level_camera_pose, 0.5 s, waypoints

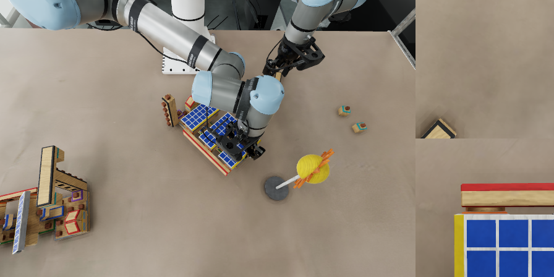R 144 616 258, 2 100 2, -70 0 72, 67. L 286 543 523, 0 100 0, -89 0 -45, 77. Camera 697, 5 90 43, 100 -5 0
R536654314502600502430500572067 L572636381500600500411500455077

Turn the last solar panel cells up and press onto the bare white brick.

R535654315502600502430499572082 L572636381500600500410500455077
